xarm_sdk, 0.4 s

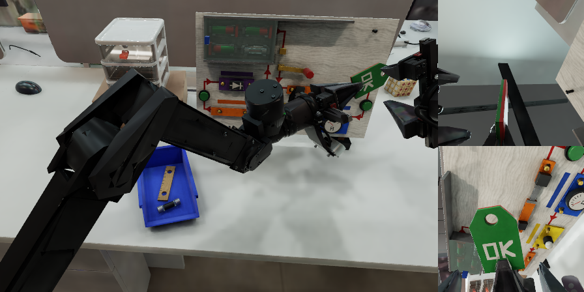R 390 -235 252, 91 26 -33, -22 -37 -90, 59. L 423 -194 231, 36 -89 29, 91 26 -32, 5. Camera -30 33 483, 74 3 -67, 5 -100 1
right.set_servo_cartesian([390.4, -235.5, 251.9, -110.0, -16.3, -68.0])
right.set_gripper_position(573)
left.set_servo_cartesian([422.6, -194.4, 230.8, -48.7, 64.4, -119.5])
left.set_gripper_position(45)

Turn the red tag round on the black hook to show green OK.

right.set_servo_cartesian([407.0, -231.3, 248.8, -110.7, -17.6, -67.8])
right.set_gripper_position(586)
left.set_servo_cartesian([422.4, -194.8, 230.6, -48.7, 64.4, -119.5])
left.set_gripper_position(0)
